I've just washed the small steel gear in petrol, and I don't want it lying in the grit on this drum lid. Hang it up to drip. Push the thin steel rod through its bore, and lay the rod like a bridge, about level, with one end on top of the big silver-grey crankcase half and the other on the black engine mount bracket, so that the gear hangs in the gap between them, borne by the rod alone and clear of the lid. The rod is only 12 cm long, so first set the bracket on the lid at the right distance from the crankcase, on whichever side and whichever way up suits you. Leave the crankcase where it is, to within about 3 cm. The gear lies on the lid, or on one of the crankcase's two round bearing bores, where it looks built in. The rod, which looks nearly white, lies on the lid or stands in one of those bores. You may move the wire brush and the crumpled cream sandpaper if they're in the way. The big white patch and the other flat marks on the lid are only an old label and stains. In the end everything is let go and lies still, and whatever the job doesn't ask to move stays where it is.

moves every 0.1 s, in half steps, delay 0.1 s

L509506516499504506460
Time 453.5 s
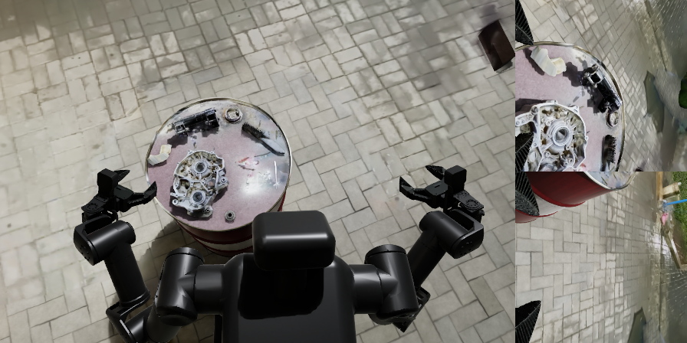C570 R624770354470558576592499538095e592763248 L405772352532559574592501460095e423757236

L516512532496508511460
L536522563491516523465
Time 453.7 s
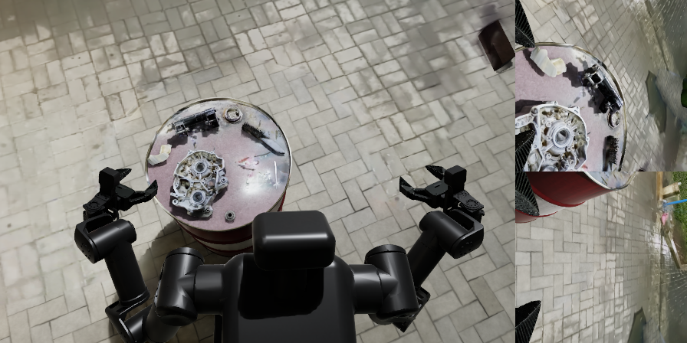C570 R624770354470558576592499538095e592763248 L406774355531562572590504458075e420756239

L547530588487520530480
L560534601487526534494
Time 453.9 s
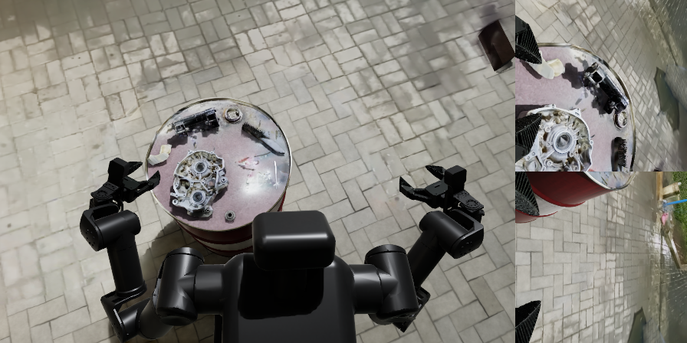C570 R624770354470558576592499538095e592763248 L410777364528568568587512452056e415754245

L559536607486528536500
L561536609486528536500
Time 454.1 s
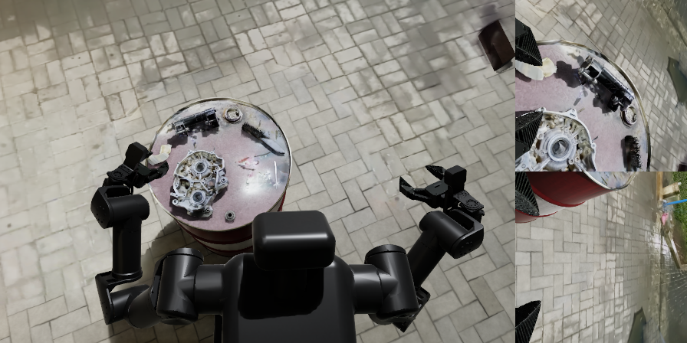C570 R624770354470558576592499538095e592763248 L417782377524576560578522441055e407749259

L559534609486526536500
L558534611486526538500
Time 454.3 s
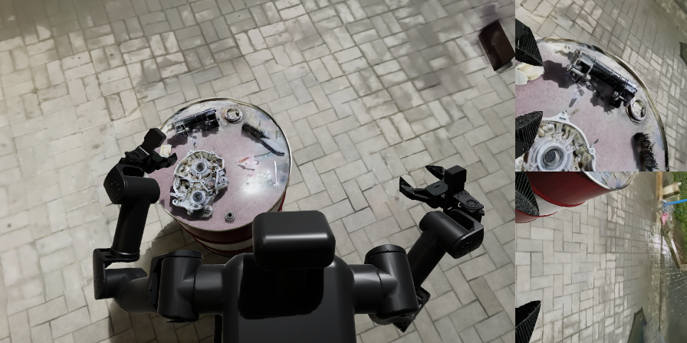C570 R624770354470558576592499538095e592763248 L422787387519582553569528433055e405744273

L556530612486526538500
L556528612486526538500
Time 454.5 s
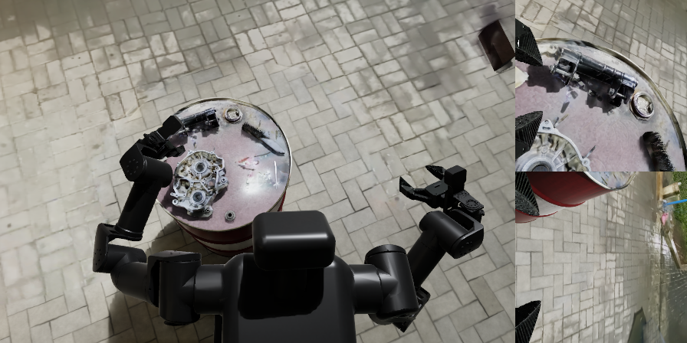C570 R624770354470558576592499538095e592763248 L426790395513586549561532427055e407741284

L557526614488526538500
L554524603489524534500
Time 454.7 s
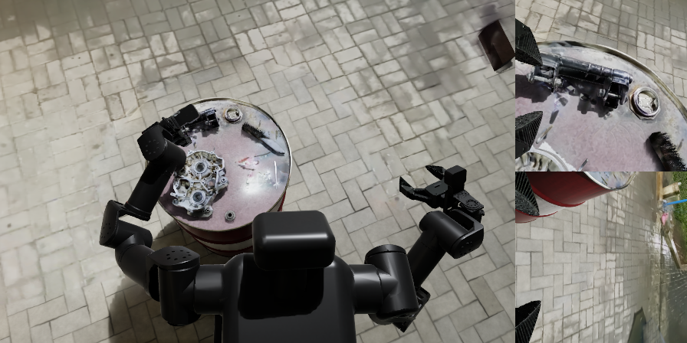C570 R624770354470558576592499538095e592763248 L432794406506590543549535420055e414738298

L546520592489520530500
L529512565491514521500
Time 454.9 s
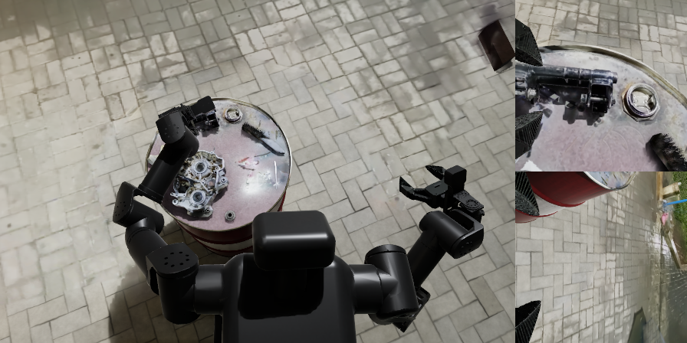C570 R624770354470558576592499538095e592763248 L436797416499592540539537416055e422734308

L519506543495510513500
L502502521498504508500
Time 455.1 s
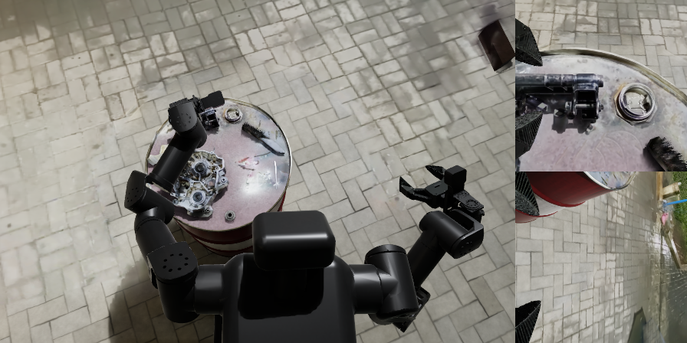C570 R624770354470558576592499538095e592763248 L439797420496592538534537413055e427732313

L503500507
hold
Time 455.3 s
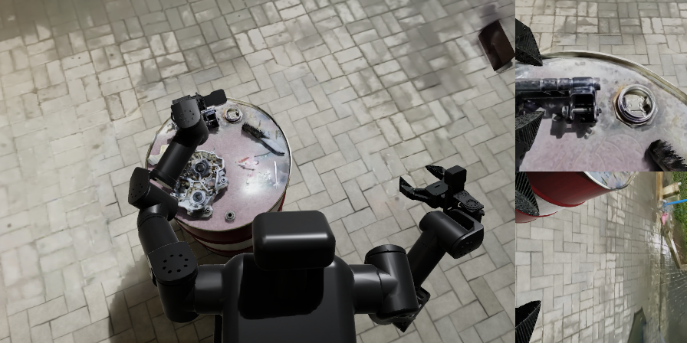C570 R624770354470558576592499538095e592763248 L439797421495593538533537413055e428731314

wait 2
L498512508
L495526513
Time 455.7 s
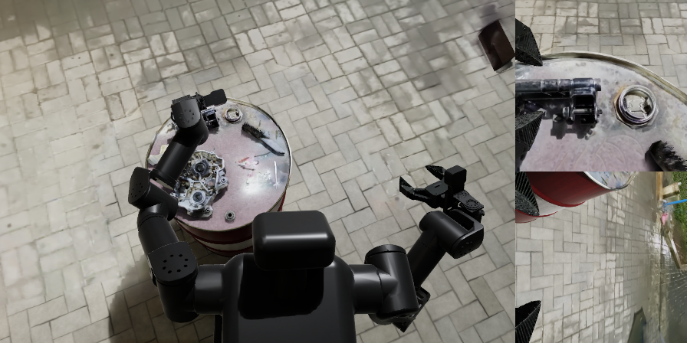C570 R624770354470558576592499538095e592763248 L439798422495592538532538413055e429731315

L495538515500498500500
L494540519
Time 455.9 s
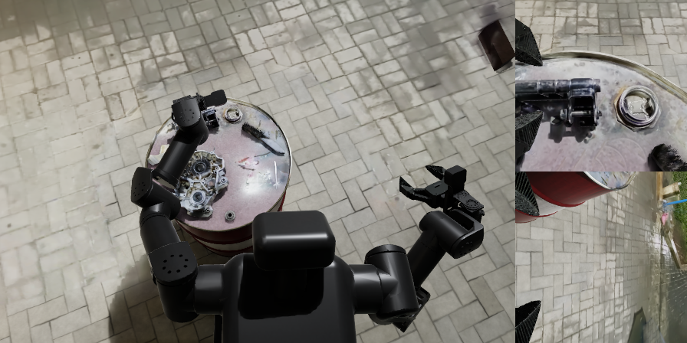C570 R624770354470558576592499538095e592763248 L438802423494592538532538413055e432731316

L497534514498498498500
L496524509
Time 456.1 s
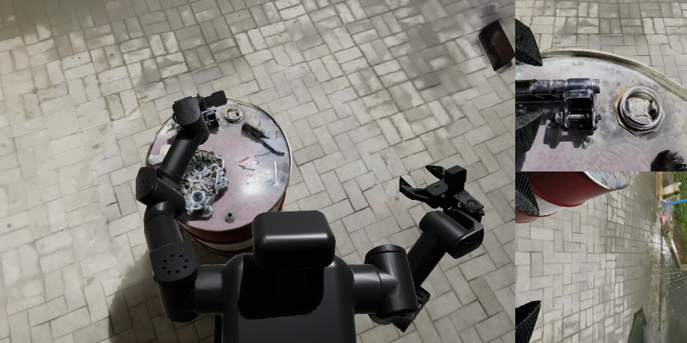C570 R624770354470558576592499538095e592763248 L438806425494592538533537413055e434731317

L496518509
L500518508
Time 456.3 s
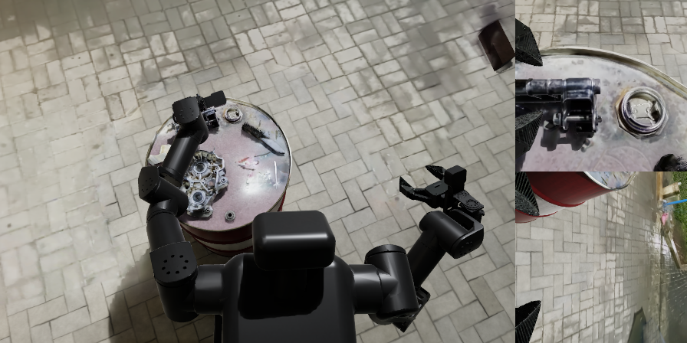C570 R624770354470558576592499538095e592763248 L437808426495593538533537413055e436730318

L499510504
hold
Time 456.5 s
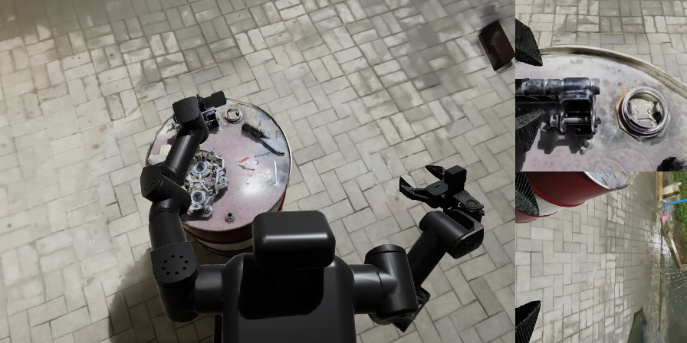C570 R624770354470558576592499538095e592763248 L437809426494593537533537413055e438730319

hold
hold
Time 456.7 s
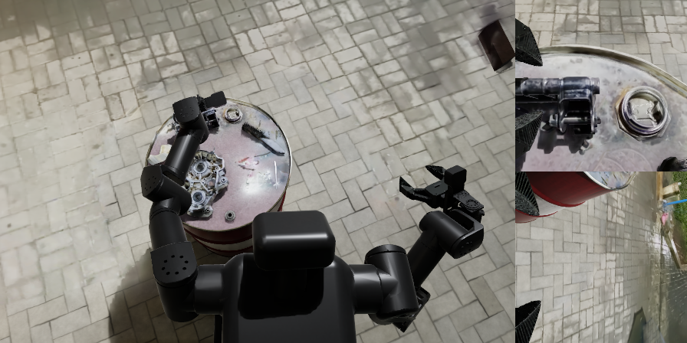C570 R624770354470558576592499538095e592763248 L437809426495593537533537413055e438730319

L500498502500498500460
L500498502500498500460
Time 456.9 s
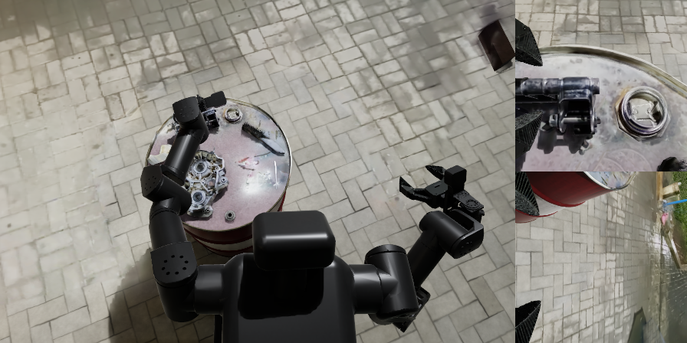C570 R624770354470558576592499538095e592763248 L437809426494593537534537413047e438730319

L502500500500500500460
L500500500500500500472
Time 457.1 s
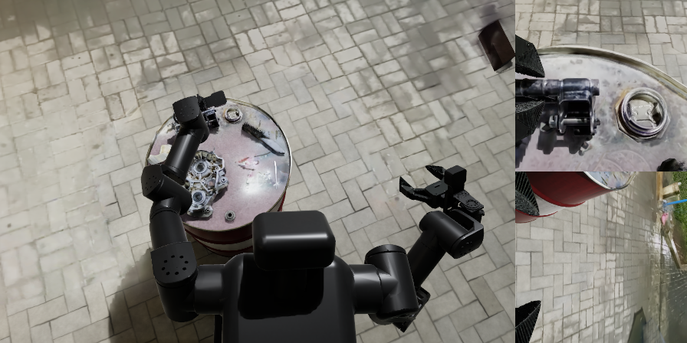C570 R624770354470558576592499538095e592763248 L437809426494593537534537414020e438730319

L500502500500500500481
L500502500500500500481
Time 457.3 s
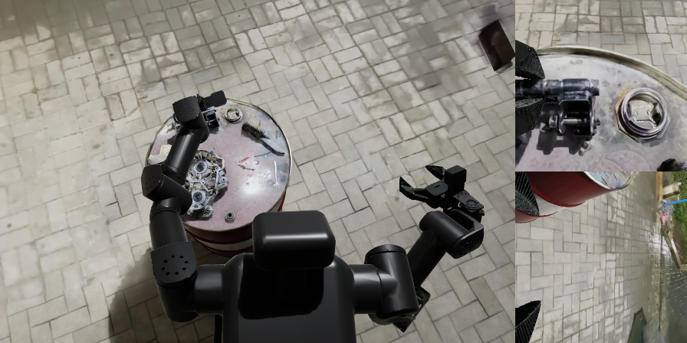C570 R624770354470558576592499538095e592763248 L437809426494593537534537414020e438730319

L500500500500500500481
L500480498
L502462498
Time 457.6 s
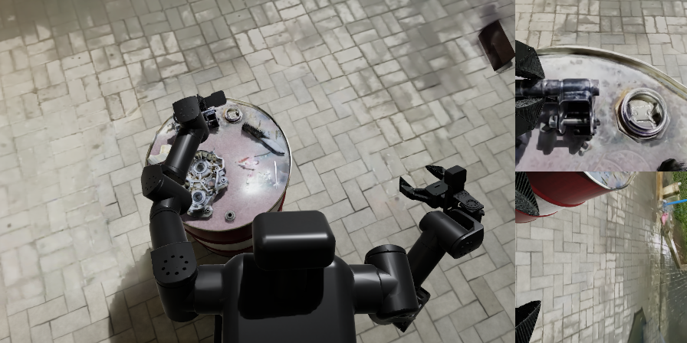C570 R624770354470558576592499538095e592763248 L437809425495593536534536413020e437730319

L519446498504514501490
L538436496506528501490
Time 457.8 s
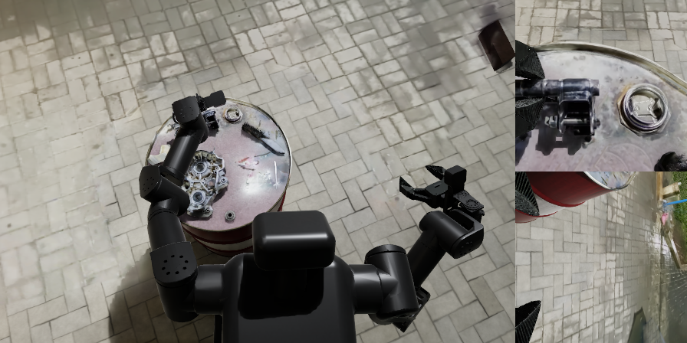C570 R624770354470558576592499538095e592763248 L438805424496593536532535412020e434730317

L558444480504542501490
L565452471504548501490
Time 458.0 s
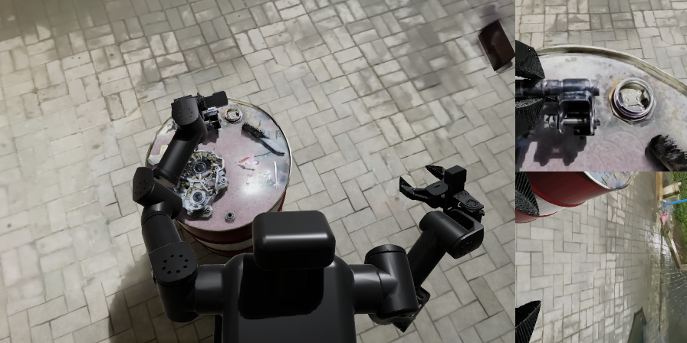C570 R624770354470558576592499538095e592763248 L444801421501593536519535408020e428731314

L567458463504548501490
L568464457504548499490
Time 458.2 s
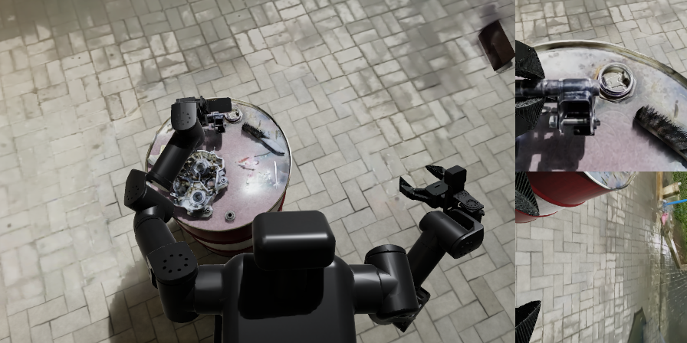C570 R624770354470558576592499538095e592763248 L451797417507593536503536407020e423732311

L560474458504550499490
L550480459502548498490
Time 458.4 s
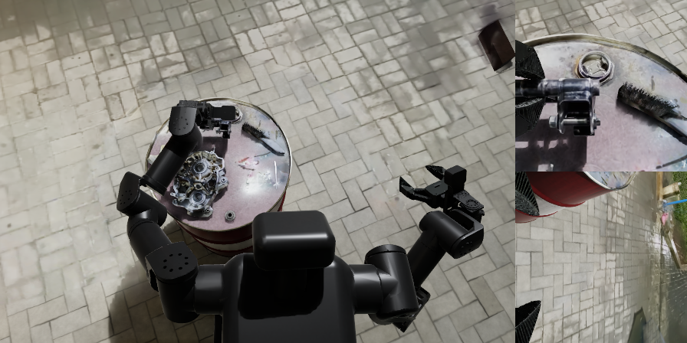C570 R624770354470558576592499538095e592763248 L458796412514593534485536408020e419732308

L544484458502546500490
L546484457504548501490
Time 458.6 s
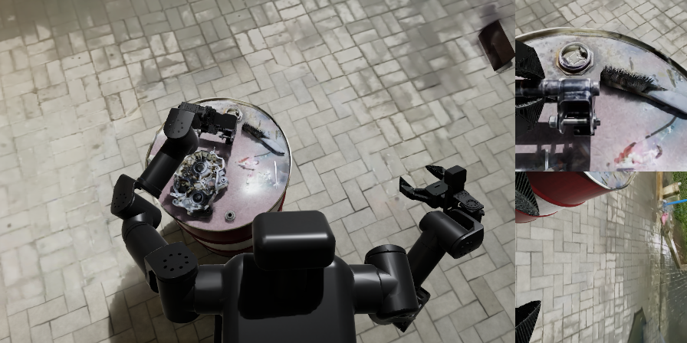C570 R624770354470558576592499538095e592763248 L463795405521593530466536413020e415731306

L551488454504548499490
L549490453502548498490
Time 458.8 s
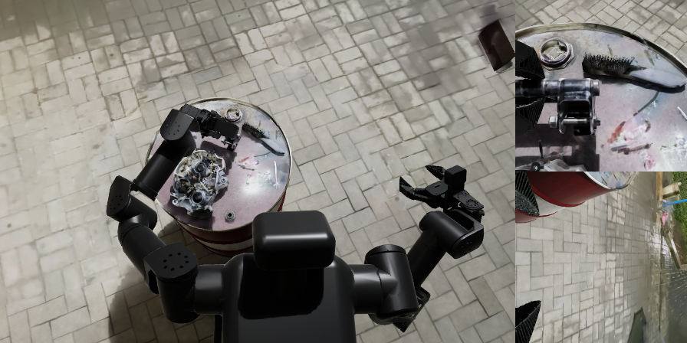C570 R624770354470558576592499538095e592763248 L467796401525593527455536418020e414730305

L549492453502548498490
L546492457502546498490
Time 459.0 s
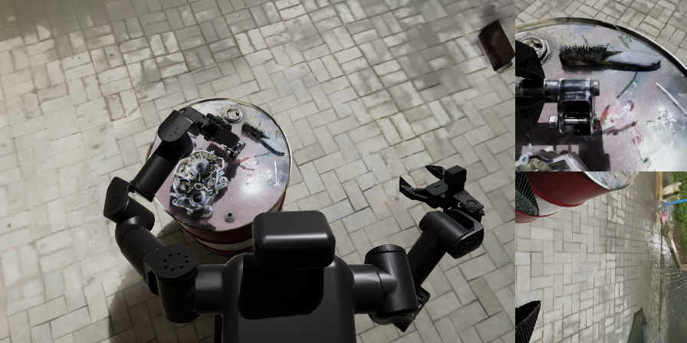C570 R624770354470558576592499538095e592763248 L472797394529593521441535428020e413730305

L539492459504546499490
L540496457505546497490
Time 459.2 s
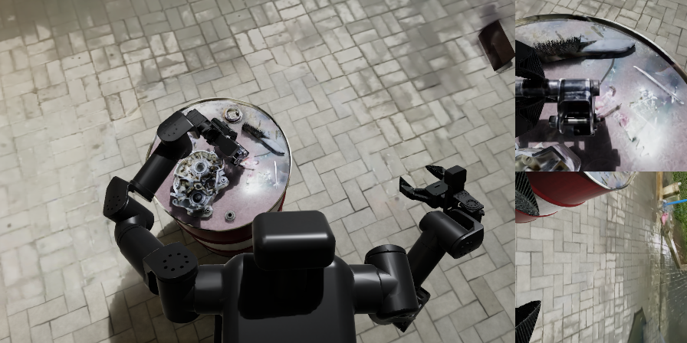C570 R624770354470558576592499538095e592763248 L477798387533593515427536442020e413729305

L542506448503546497490
L543514442502546498490
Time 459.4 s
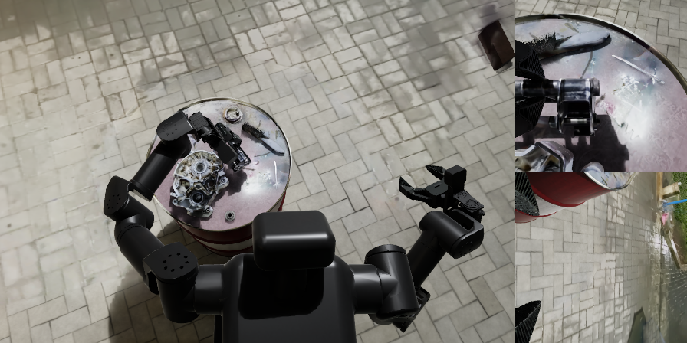C570 R624770354470558576592499538095e592763248 L479799383535593511420536452020e413729306

L542520439502546498490
L537522442503544497490
